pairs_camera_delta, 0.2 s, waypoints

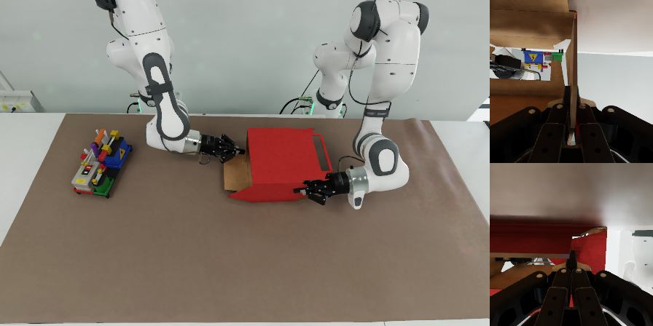R -12 -43 1091, 94 17 30, -6 -79 61, 0. L 173 89 960, -98 16 8, 9 83 -55, 4. Camera 891, 4 -60 -80

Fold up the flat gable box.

R: position x=+4 y=+1 z=+2 rotation rx=+1.4 ry=-0.5 rz=+0.0 grip=-1 | L: position x=-1 y=+0 z=+4 rotation rx=-1.4 ry=-0.2 rz=-1.2 grip=-4
